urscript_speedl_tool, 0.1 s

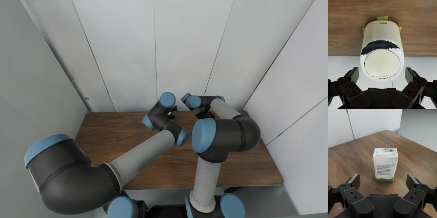R 356 818 536, 69 50 -52, -61 0 -80, 85. L 17 713 598, -3 87 50, -100 0 -4, 85. Camera 926, 1 76 65, 100 -1 0

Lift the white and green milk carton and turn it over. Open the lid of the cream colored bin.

speedl(in_tool([0.007, 0.018, 0.147, -0.05, 0.00, 0.05]), a=5) # right
rq_move(27) # right
speedl(in_tool([-0.007, -0.040, 0.010, 0.78, 0.11, -0.05]), a=5) # left
rq_move(45) # left
